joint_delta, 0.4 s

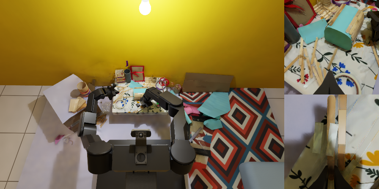R joints -67 6 94 -42 -5 68 1, 488 -26 13, -14 21 -97, 83 56 1, 8. L joints 39 -26 -18 60 39 -60 -46, 556 193 147, 40 -70 -59, -87 -49 0, 0. Camera -115 -2 1321, 49 0 -87, 0 -100 1

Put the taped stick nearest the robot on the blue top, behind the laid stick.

R496513489474478499537495
